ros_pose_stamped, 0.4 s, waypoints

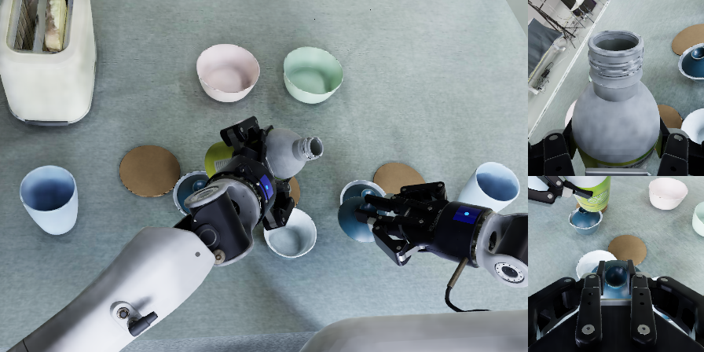R 342 -85 171, 55 60 -57, 74 -68 0, 26. L 415 43 204, 72 -48 -50, -69 -42 -58, 66. Camera -2 208 861, 49 -19 -85, -11 -98 15
right_pose: {position: {x: 0.3416, y: -0.0854, z: 0.1708}, orientation: {x: -0.812, y: -0.357, z: -0.423, w: 0.187}}
right_gripper: {position: 0.0264}
left_pose: {position: {x: 0.4149, y: 0.0433, z: 0.2043}, orientation: {x: -0.682, y: 0.535, z: -0.497, w: 0.038}}
left_gripper: {position: 0.0662}

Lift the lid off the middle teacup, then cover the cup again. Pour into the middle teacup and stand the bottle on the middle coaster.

right_pose: {position: {x: 0.3416, y: -0.0851, z: 0.1706}, orientation: {x: -0.811, y: -0.361, z: -0.419, w: 0.190}}
right_gripper: {position: 0.0000}
left_pose: {position: {x: 0.4412, y: 0.0257, z: 0.2024}, orientation: {x: -0.739, y: 0.438, z: -0.505, w: -0.078}}
left_gripper: {position: 0.0257}
